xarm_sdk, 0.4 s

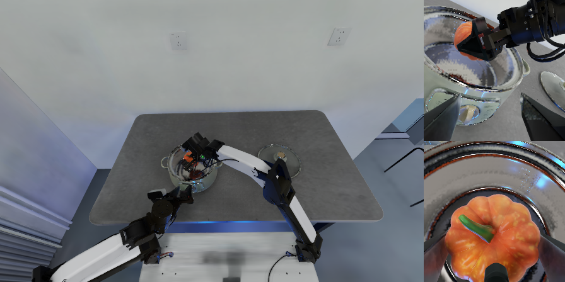R 379 159 131, 38 47 -80, 77 -64 0, 79. L 206 174 179, 89 -32 -32, -14 -86 49, 56. Camera -124 41 838, 66 2 -75, -1 -100 -3
right.set_servo_cartesian([379.4, 158.7, 131.4, -179.7, -36.8, 50.3])
right.set_gripper_position(771)
left.set_servo_cartesian([206.3, 174.1, 178.8, 123.4, -54.2, 42.0])
left.set_gripper_position(548)

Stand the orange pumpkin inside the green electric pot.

right.set_servo_cartesian([387.0, 176.4, 78.7, -179.8, -37.3, 50.7])
right.set_gripper_position(372)
left.set_servo_cartesian([192.6, 164.5, 121.2, 152.7, -64.1, 24.4])
left.set_gripper_position(402)
